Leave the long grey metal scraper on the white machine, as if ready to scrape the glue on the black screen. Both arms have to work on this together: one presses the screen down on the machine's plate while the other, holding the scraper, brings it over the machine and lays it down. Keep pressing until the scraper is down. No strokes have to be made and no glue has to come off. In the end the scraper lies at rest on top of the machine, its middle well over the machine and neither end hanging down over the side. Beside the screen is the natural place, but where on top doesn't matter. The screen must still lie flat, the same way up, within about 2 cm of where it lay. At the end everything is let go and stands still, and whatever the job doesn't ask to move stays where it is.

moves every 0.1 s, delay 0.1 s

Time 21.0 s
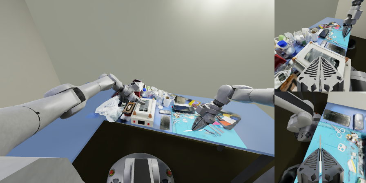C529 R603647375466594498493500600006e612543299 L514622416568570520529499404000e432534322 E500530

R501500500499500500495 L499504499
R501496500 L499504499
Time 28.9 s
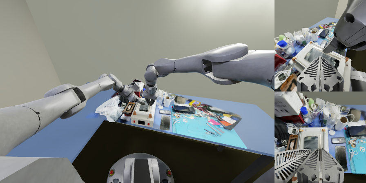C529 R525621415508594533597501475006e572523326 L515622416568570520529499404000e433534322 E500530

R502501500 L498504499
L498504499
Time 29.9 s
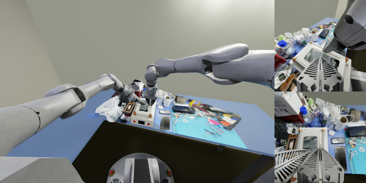C529 R526622415508594533597500476010e572523326 L515622416568570520529499404000e433534322 E500530

R500499500 L498504499
R500496498 L498504499
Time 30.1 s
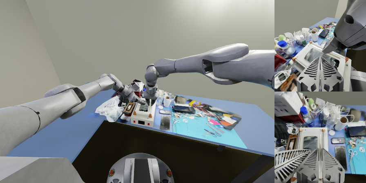C529 R526622415508594533597501476013e572523326 L515622416568570520529499404000e433534322 E500530

R500492497 L498504499
R498482496 L497497499
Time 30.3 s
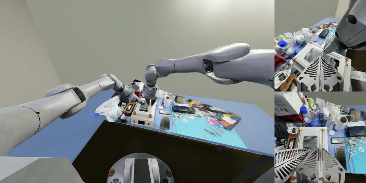C529 R526621414508594533597500476014e573522326 L515622416568570520529499404000e432534322 E500530

R497474494 L496490498
R495465492501500501516 L486478496
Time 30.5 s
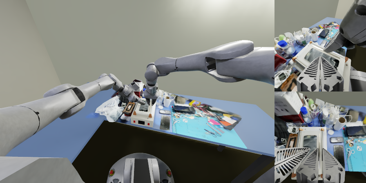C529 R526618413509594533597499476014e575520326 L514621415568571520529499404000e431534322 E500530

R494460491501500501516 L477468494
R494462493501501501523 L469468492
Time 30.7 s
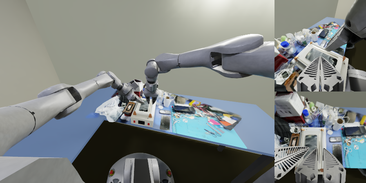C529 R526612410509594533597499477025e577516325 L511616414567571519529499404000e427533321 E500530

R495465495501501501516 L465473490
R498477498501500500513 L475484493
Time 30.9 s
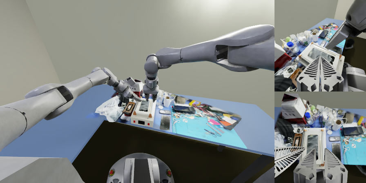C529 R525606408508594533597500476040e579511325 L505610413567571520529499404000e420532318 E500530

R498486501501500500507 L487492497
R499493500 L495494497
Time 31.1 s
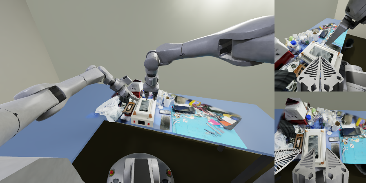C529 R524602408508594533597500476048e579508325 L500608412567571520529499404000e416532317 E500530

R499494499 L496494497
R498494499 L496494497e494492499
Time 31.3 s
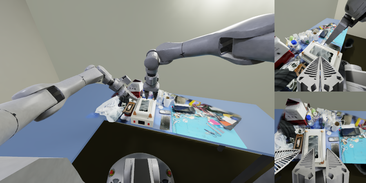C529 R524601407508594533597500476049e579507325 L499608411567572520529499404000e415532316 E500530

R499495500 L497494498e495491500
R499496500 L497492503
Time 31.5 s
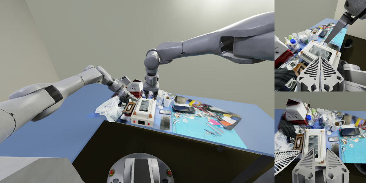C529 R524600407508594533597500476049e580506325 L498608410567572519529498404000e414531316 E500530

R499498500 L501493502
L503495501
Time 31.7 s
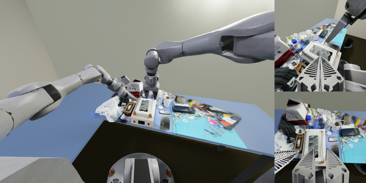C529 R524600407508594533597500476049e580506325 L497607410567572519529499404000e413530316 E500530

L503495501
L502496501
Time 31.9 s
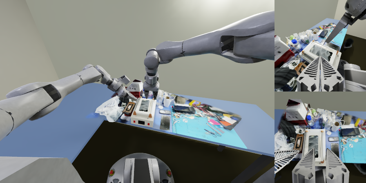C529 R524600407508594533597500476049e580505325 L497607410567571520529499404000e413530316 E500530

L501498501
L501499500
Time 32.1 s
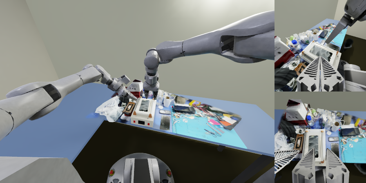C529 R524600407508594533597500476049e580505325 L498606410568571520529499404000e413530316 E500530

hold
hold
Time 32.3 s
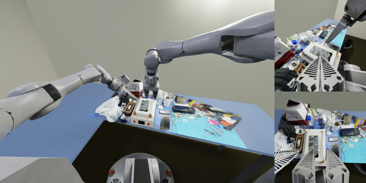C529 R524600407508594533597500476049e580505325 L498606410568571520529499404000e413529316 E500530

hold
hold
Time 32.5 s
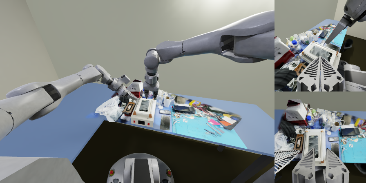C529 R524600407508594533597500476049e580505325 L498606410568571520529499404000e413529316 E500530

hold
hold
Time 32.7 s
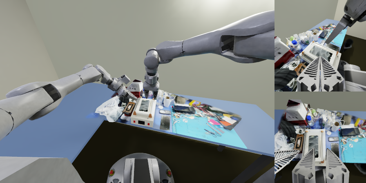C529 R524600407508594533597500476049e580505325 L498606410568571520529499404000e413529316 E500530

hold
hold
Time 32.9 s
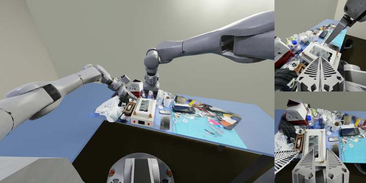C529 R524600407508594533597500476049e580505325 L498606410568571520529499404000e413529316 E500530

hold
hold
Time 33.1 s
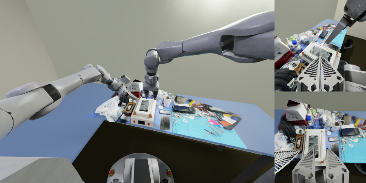C529 R524600407508594533597500476049e580505325 L498606410568571520529499404000e413529316 E500530

hold
hold
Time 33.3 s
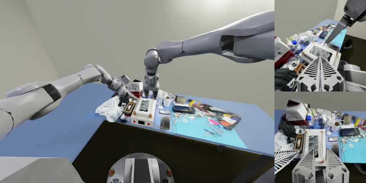C529 R524600407508594533597500476049e580505325 L498606410568571520529499404000e413529316 E500530

hold
hold
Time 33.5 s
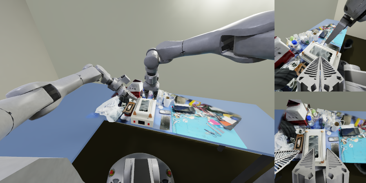C529 R524600407508594533597500476049e580505325 L498606410568571520529499404000e413529316 E500530

done
